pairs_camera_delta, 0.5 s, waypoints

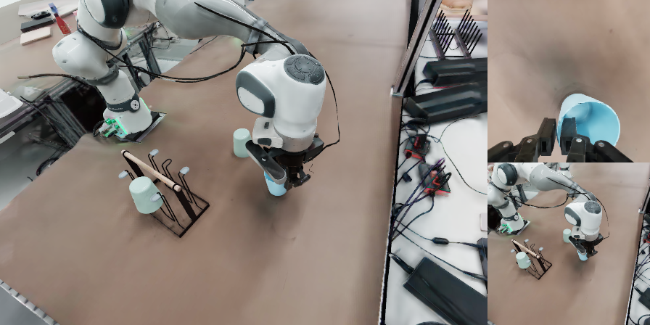R 118 55 706, 5 58 81, -59 -64 50, 6. Camera 648, -12 -66 -74

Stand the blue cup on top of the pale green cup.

position x=-2 y=-11 z=-10 rotation rx=-0.1 ry=-0.4 rz=-0.1 grip=-6
